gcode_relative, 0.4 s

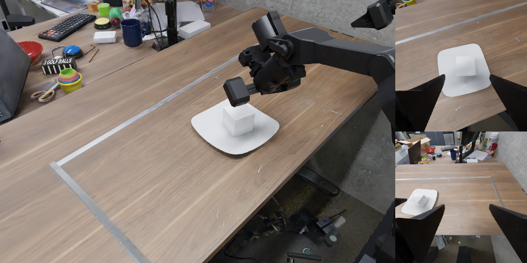R 352 -248 285, 76 0 -65, -1 -100 -1, 86. L 460 76 154, 52 -20 -83, -35 -94 0, 86. Camera 89 660 643, 52 -54 -67, -72 -69 -1

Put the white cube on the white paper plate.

T2 G91 G1 X-0.2 Y0.2 Z2.5 A0.0 B0.0 C0.0 S85.3
